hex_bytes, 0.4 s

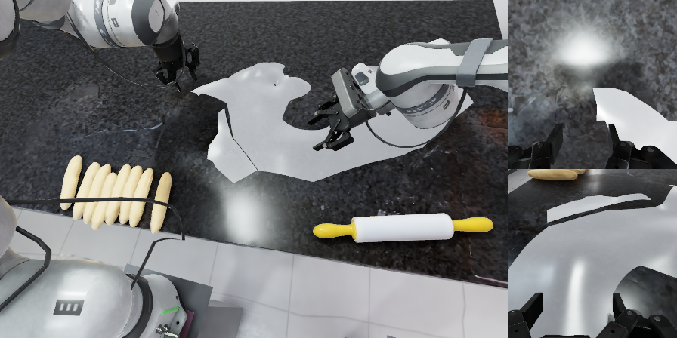R 73 688 428, -77 63 -10, -11 2 99, 80. L -284 631 608, 0 100 1, 78 -1 62, 54. Camera 717, -11 89 44, 99 13 0

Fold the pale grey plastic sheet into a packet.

8007FB8038008008001848008068078017FD80A626
